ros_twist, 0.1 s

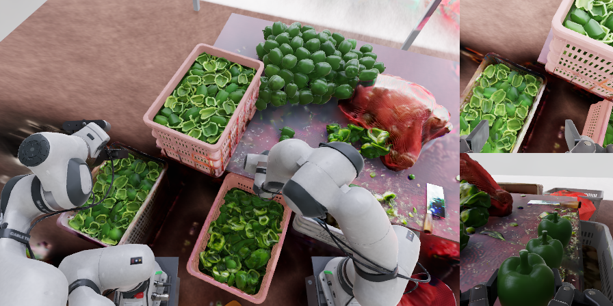R 401 -347 62, -8 -95 -31, -100 8 0, 60. L 346 441 390, 45 -2 -89, 2 -100 3, 89. Camera -82 37 1186, 48 1 -88, 0 -100 -1

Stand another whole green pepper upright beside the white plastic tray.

right_twist: {linear: {x: -0.001, y: 0.002, z: -0.035}, angular: {x: -0.06, y: 0.08, z: 0.02}}
right_gripper: {position: 0.021}
left_twist: {linear: {x: 0.000, y: 0.000, z: 0.000}, angular: {x: 0.00, y: 0.00, z: 0.00}}
left_gripper: {position: 0.089}
